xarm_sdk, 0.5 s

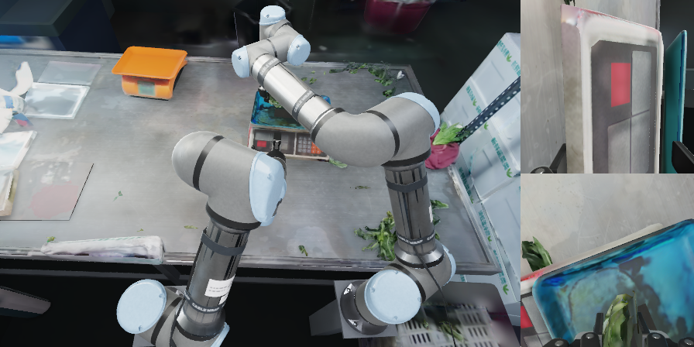R 728 -35 196, 0 0 -100, 88 -48 0, 30. L 569 -63 90, 89 -12 -44, 44 -6 90, 88. Camera -104 41 935, 54 -4 -84, -4 -100 2
right.set_servo_cartesian([727.7, -35.3, 195.8, -179.9, 0.3, 61.4])
right.set_gripper_position(296)
left.set_servo_cartesian([568.8, -63.0, 90.1, 116.3, 0.0, 82.3])
left.set_gripper_position(850)

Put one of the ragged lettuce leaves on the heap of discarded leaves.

right.set_servo_cartesian([650.6, -209.8, 197.8, -180.0, 0.3, 53.4])
right.set_gripper_position(285)
left.set_servo_cartesian([568.8, -63.0, 89.9, 116.3, 0.0, 82.3])
